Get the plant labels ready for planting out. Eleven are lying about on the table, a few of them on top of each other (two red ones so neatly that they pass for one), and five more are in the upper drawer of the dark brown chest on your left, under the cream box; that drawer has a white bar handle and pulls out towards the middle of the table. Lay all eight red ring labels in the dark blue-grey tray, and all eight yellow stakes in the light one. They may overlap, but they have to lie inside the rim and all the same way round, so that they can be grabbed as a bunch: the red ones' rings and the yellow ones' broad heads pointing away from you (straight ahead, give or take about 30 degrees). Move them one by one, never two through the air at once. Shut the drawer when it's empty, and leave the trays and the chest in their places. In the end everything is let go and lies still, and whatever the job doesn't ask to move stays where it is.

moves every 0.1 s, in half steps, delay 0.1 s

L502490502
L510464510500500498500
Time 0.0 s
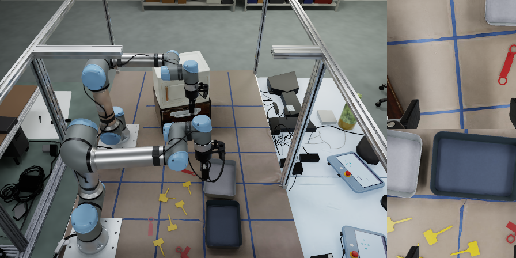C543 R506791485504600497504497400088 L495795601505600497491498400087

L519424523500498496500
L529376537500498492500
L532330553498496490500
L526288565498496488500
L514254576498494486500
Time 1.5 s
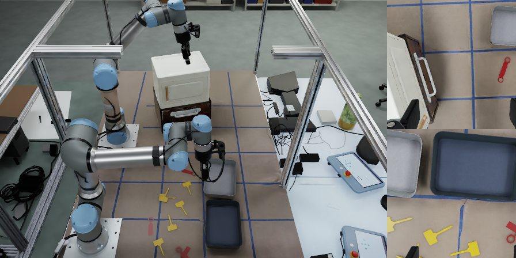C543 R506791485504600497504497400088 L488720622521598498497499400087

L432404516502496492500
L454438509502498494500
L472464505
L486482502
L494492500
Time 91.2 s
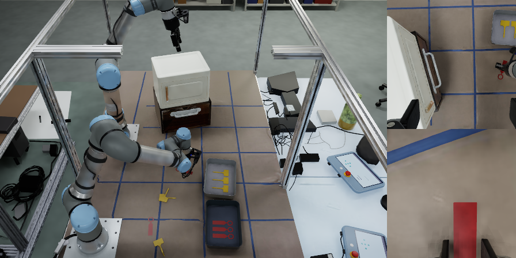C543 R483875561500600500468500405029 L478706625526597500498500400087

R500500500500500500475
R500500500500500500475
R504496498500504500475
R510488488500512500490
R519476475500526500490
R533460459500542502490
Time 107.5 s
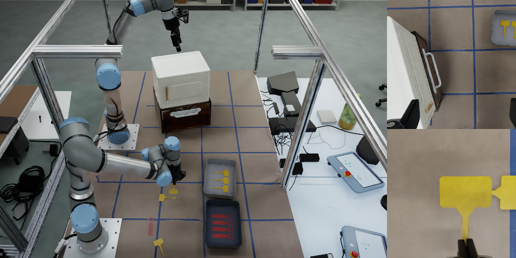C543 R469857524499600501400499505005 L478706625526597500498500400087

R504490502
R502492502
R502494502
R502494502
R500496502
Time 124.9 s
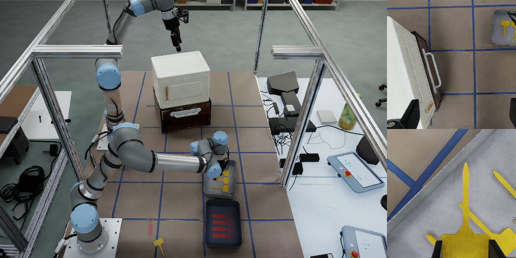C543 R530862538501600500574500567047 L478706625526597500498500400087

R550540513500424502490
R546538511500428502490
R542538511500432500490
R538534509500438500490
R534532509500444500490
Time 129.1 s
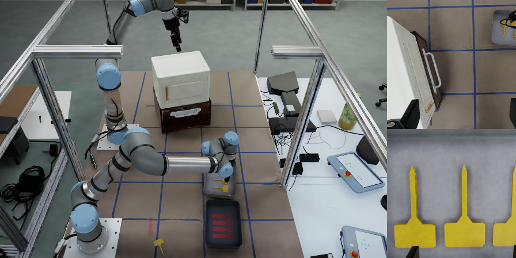C543 R543865541500600500512500599087 L478706625526597500498500400087

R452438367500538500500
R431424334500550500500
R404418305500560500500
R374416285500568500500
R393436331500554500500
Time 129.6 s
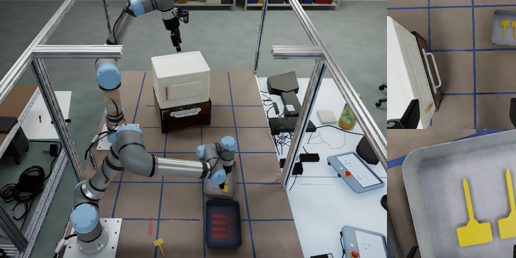C543 R535855520500600500532500595087 L478706625526597500498500400087

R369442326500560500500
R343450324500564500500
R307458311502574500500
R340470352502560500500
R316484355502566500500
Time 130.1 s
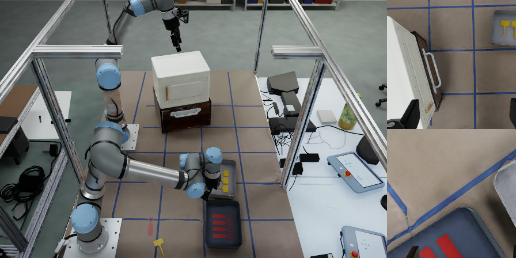C543 R514846492500600500562500579087 L478706625526597500498500400087

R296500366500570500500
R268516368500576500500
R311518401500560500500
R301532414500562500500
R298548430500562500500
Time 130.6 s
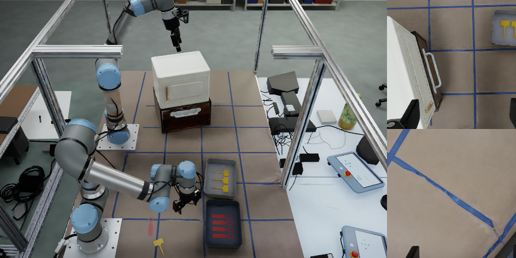C543 R484845472500600500585500552087 L478706625526597500498500400087

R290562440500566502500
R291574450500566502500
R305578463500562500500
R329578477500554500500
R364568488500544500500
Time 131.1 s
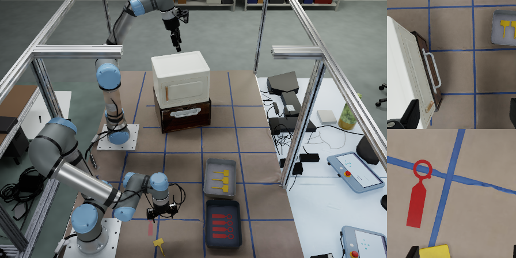C543 R454853463500600500598500522087 L478706625526597500498500400087

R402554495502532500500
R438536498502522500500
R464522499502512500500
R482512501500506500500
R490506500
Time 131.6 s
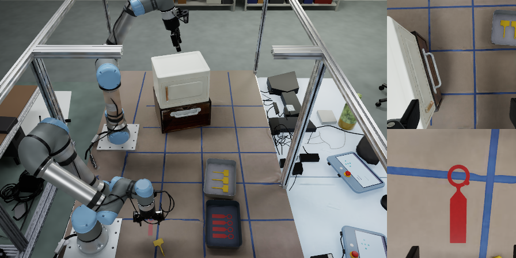C543 R440861461500600500600500506087 L478706625526597500498500400087

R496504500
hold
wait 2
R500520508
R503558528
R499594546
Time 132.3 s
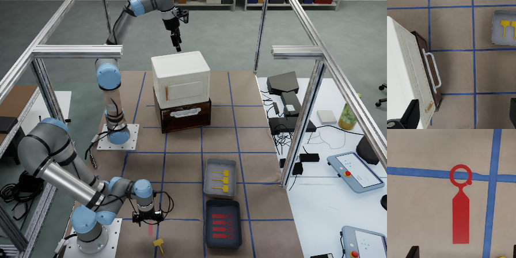C543 R439862461500600500600500505087 L478706625526597500498500400087

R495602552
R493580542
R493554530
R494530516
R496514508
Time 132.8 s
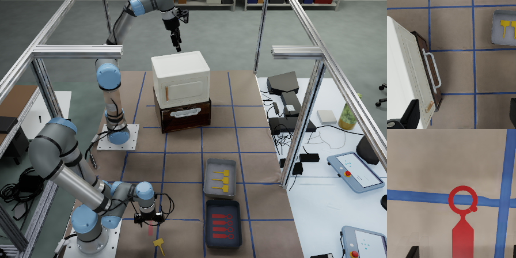C543 R439874467500600500600500505087 L478706625526597500498500400087

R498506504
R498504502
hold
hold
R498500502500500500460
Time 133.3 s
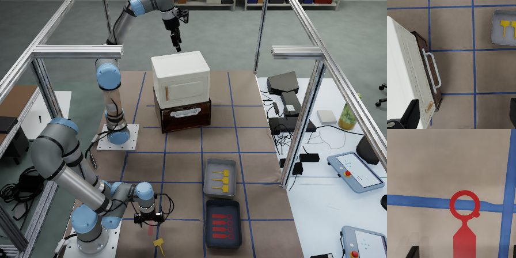C543 R439875468500600500600500505087 L478706625526597500498500400087

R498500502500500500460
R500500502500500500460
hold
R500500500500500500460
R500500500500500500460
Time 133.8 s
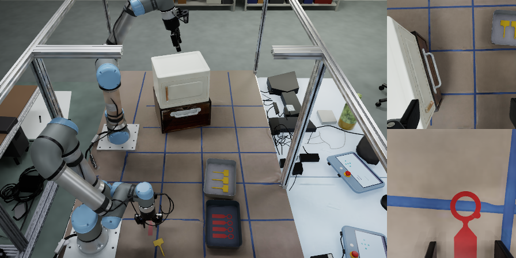C543 R438875468500600500600500505053 L478706625526597500498500400087

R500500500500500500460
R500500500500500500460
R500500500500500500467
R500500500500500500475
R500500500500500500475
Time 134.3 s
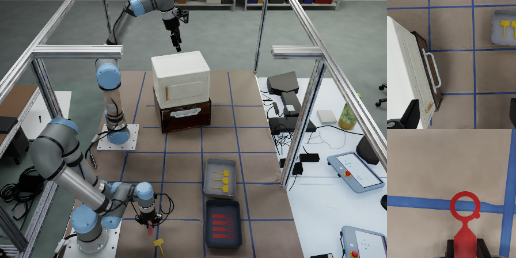C543 R439875468500600500600500505025 L478706625526597500498500400087

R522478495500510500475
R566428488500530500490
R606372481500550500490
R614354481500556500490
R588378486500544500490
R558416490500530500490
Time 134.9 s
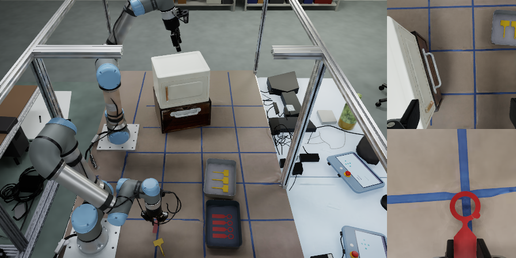C543 R448864466500600500599500489025 L478706625526597500498500400087

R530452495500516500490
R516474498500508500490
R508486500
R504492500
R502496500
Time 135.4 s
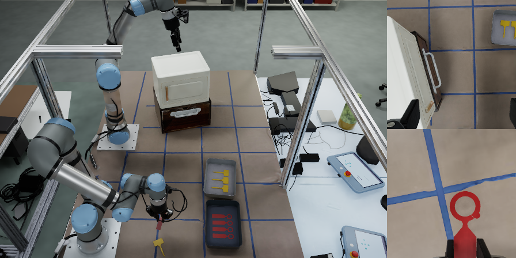C543 R453856465500600500598500479025 L478706625526597500498500400087

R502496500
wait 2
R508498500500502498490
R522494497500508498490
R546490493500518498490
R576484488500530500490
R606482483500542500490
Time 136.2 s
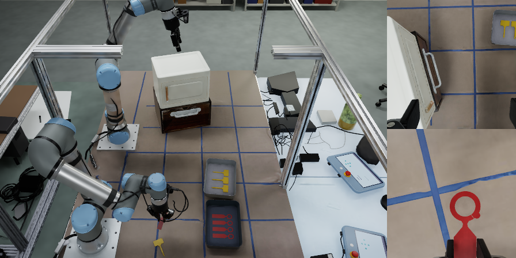C543 R456855465500600500597500476025 L478706625526597500498500400087

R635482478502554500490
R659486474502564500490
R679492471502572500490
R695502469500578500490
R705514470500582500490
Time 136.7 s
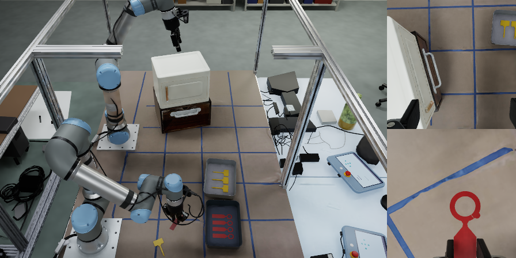C543 R476853461500600500586500449025 L478706625526597500498500400087

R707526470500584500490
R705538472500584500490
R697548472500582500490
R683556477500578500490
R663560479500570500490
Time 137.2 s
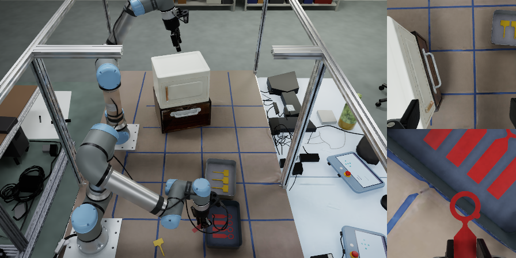C543 R506856457500600500557500418025 L478706625526597500498500400087

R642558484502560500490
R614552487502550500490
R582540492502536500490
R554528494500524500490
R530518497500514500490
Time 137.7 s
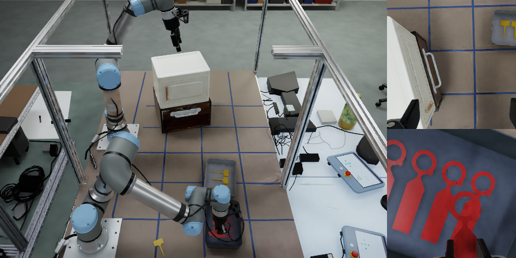C543 R526864454500600500530500405025 L478706625526597500498500400087

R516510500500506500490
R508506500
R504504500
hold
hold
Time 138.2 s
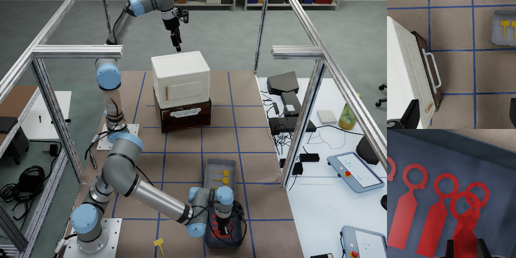C543 R529865454500600500526500403025 L478706625526597500498500400087

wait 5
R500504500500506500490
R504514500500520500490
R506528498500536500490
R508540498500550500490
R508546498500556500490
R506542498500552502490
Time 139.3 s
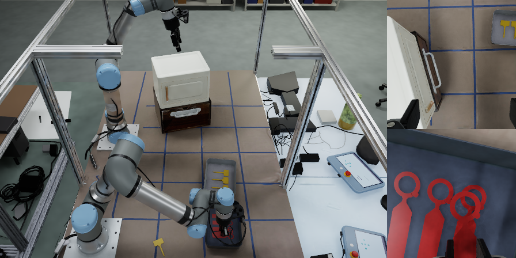C543 R530868454501600500514500401025 L478706625526597500498500400087

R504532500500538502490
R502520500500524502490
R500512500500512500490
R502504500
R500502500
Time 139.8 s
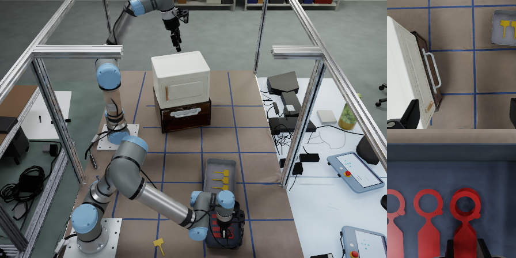C543 R531872454500600500496500400025 L478706625526597500498500400087

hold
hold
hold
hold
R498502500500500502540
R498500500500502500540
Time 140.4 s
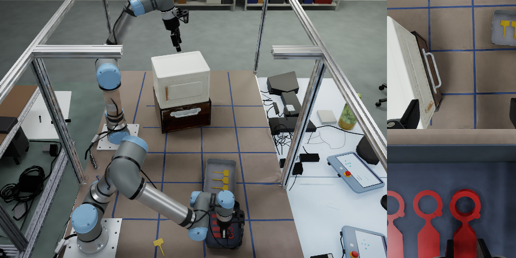C543 R531872454500600500495500400025 L478706625526597500498500400087

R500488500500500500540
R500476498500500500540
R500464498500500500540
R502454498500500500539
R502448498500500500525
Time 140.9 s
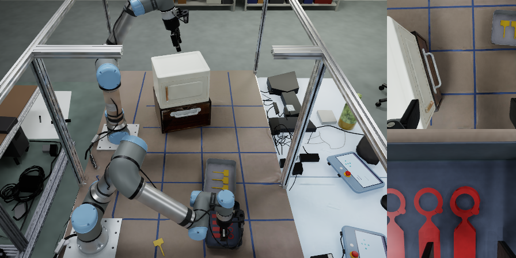C543 R531871454500600500495500400064 L478706625526597500498500400087

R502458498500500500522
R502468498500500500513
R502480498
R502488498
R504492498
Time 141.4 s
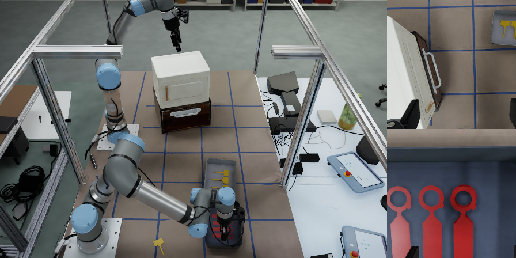C543 R530866454499600500495500400088 L478706625526597500498500400087

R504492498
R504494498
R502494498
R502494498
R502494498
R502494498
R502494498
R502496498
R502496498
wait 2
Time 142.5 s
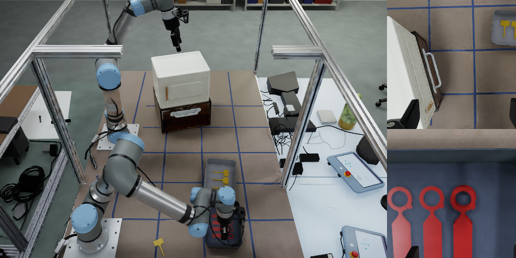C543 R531865454500600500495500400088 L478706625526597500498500400087

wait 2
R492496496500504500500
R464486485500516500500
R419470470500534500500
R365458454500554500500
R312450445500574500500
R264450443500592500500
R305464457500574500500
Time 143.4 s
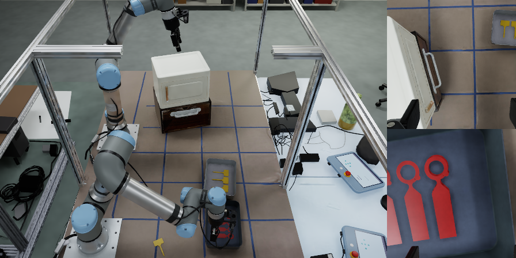C543 R517860449500600500475500403088 L478706625526597500498500400087

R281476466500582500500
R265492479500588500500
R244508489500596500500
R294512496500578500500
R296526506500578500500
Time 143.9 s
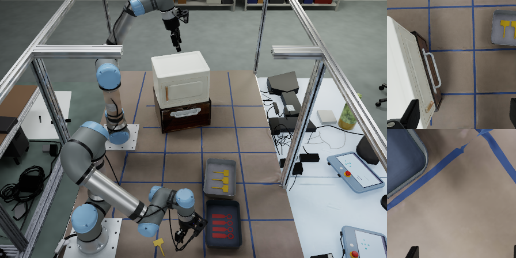C543 R483856443500600500435500424088 L478706625526597500498500400087

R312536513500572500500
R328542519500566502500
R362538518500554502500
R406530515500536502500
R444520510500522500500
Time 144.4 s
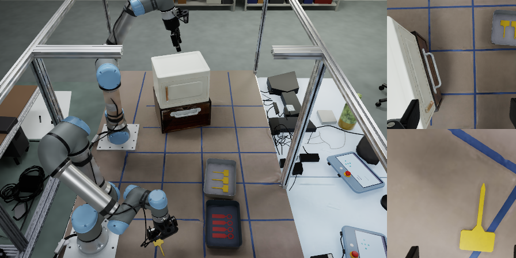C543 R456860445500600500413500451088 L478706625526597500498500400087

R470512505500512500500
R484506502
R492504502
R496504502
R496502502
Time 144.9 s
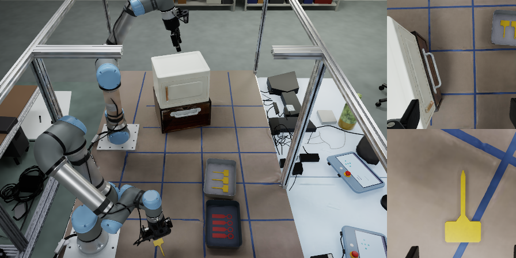C543 R451861446500600500409500458088 L478706625526597500498500400087

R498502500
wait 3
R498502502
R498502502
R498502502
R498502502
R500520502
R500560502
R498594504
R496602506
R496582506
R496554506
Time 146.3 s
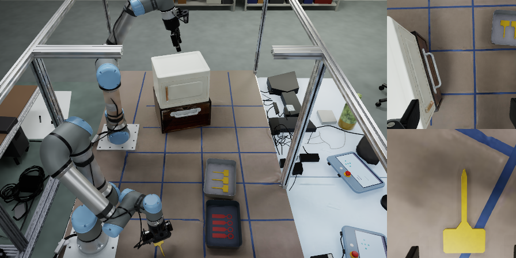C543 R451870446500600500409500458088 L478706625526597500498500400087

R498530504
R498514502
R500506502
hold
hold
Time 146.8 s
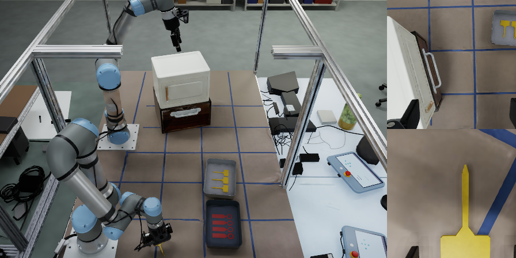C543 R451875446500600500409500458088 L478706625526597500498500400087

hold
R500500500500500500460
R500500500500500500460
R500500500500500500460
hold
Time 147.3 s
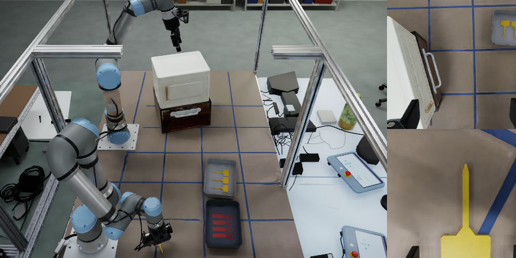C543 R451875446500600500409500458080 L478706625526597500498500400087

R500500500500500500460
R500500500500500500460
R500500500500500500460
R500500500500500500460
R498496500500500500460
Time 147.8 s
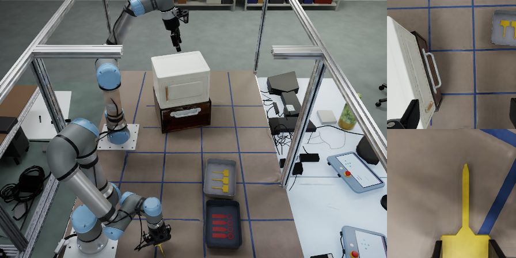C543 R450875446500600500409500458047 L478706625526597500498500400087

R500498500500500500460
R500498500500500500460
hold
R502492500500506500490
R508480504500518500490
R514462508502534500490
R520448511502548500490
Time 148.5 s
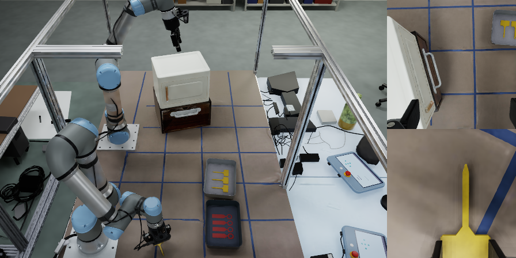C543 R450875447500600500408500461047 L478706625526597500498500400087

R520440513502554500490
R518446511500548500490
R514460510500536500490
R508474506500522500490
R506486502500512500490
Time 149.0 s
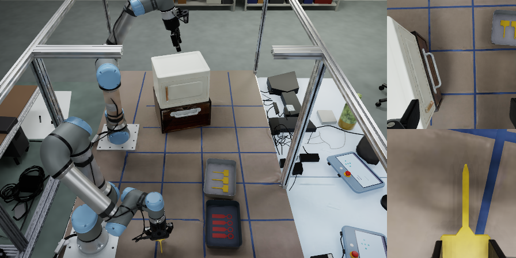C543 R453867448500600501401500483047 L478706625526597500498500400087

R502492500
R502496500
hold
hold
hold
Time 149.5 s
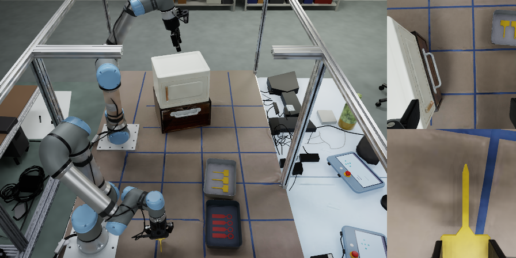C543 R453866449500600501401500487047 L478706625526597500498500400087

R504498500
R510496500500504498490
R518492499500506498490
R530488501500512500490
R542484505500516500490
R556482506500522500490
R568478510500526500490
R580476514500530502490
